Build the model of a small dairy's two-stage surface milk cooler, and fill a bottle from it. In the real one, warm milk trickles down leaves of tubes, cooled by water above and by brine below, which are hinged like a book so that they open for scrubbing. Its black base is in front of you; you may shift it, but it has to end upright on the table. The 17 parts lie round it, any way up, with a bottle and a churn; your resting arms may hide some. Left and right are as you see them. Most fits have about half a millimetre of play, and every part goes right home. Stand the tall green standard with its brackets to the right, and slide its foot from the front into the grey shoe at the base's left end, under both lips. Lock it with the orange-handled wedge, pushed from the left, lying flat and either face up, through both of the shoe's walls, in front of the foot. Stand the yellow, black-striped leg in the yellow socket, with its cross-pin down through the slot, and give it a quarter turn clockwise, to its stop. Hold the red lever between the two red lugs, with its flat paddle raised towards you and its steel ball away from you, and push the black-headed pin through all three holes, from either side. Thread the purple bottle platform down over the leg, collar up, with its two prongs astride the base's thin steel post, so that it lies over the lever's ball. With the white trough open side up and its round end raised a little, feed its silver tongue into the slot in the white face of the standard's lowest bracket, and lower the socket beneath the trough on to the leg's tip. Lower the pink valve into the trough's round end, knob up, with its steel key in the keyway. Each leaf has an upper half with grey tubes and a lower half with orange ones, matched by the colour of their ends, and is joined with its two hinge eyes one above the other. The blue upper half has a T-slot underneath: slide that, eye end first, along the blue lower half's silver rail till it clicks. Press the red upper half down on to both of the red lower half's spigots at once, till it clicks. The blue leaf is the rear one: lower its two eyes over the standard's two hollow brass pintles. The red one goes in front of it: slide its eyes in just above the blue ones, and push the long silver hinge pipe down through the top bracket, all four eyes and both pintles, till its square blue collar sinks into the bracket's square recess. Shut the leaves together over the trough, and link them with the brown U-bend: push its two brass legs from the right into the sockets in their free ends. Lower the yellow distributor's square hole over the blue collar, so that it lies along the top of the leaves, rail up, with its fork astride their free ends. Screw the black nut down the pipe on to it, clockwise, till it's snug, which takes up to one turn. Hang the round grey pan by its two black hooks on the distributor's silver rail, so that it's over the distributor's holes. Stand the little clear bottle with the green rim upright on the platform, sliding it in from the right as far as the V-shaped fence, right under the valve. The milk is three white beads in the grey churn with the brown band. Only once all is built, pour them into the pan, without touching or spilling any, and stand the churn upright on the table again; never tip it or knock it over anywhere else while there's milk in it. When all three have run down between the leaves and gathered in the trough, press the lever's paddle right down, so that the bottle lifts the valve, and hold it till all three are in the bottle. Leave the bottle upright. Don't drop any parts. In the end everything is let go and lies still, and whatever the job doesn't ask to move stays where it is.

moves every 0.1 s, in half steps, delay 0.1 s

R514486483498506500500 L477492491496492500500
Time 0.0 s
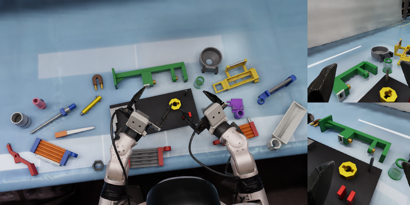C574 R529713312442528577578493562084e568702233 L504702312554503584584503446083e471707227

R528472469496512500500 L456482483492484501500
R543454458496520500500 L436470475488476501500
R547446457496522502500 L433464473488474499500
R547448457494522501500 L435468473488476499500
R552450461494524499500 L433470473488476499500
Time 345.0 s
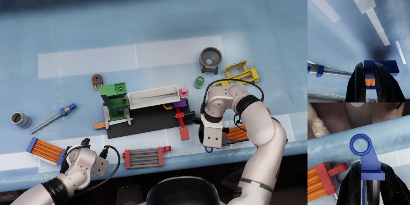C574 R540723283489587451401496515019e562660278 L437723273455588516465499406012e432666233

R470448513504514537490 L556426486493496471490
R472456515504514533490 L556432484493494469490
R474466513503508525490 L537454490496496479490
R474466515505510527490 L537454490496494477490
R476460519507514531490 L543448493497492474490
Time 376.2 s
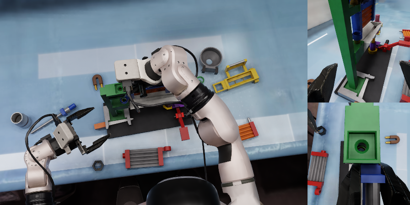C574 R483683311439579491483498599019e535654280 L465698292581522554556499417082e437685221

hold
hold
hold
hold
hold
hold
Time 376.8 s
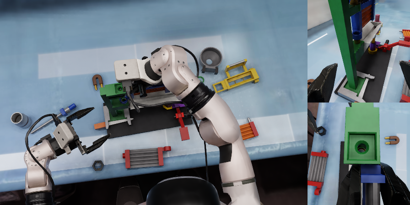C574 R483682311439579491483498598019e535653280 L465698292581522554556499417082e437685221

hold
R500504500
R500508502
R500510502
R500514500
R500512498
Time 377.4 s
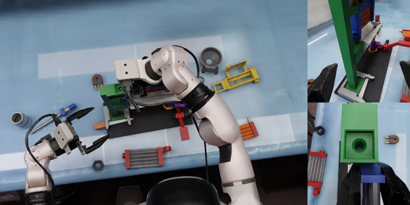C574 R483684312439579491483499599019e535653280 L465698292581522554556499417082e437685221

R500504500
R500504502
R500504502
R500504502
hold
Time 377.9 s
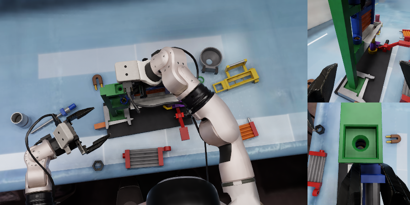C574 R483686311439579490483499598019e536654280 L465698292581522554556499417082e437685221

R500504500
hold
hold
hold
hold
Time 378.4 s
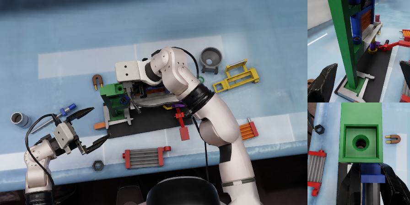C574 R483686312439578491483498598019e536655280 L465698292581522554556499417082e437685221

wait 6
R500504500498500500516
R500504500498500500516
R500502498498500500513
R502494500
R500494500
R502496502
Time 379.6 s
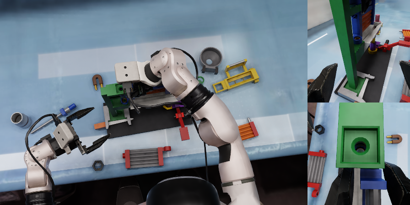C574 R483687311439578490483499598034e535655280 L465698292581522554556499417082e437685221

R502496502
R500496500
hold
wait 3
R512484503
R524468505
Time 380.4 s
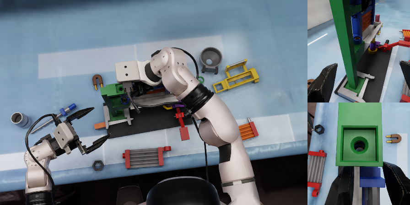C574 R483686312439579490483499599034e536654280 L465698292581522554556499417082e437685221

R530458505
R528458503
R516474500
R508492501
hold
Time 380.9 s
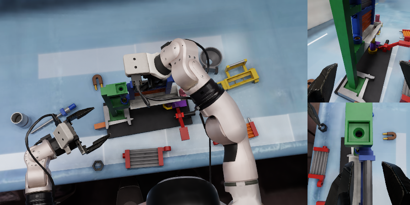C574 R488678313439579491483498599034e538650280 L465698292581522554556499417082e437685221

hold
hold
hold
L485514506496486504500
L472526513489472507500
L464534518487462509500
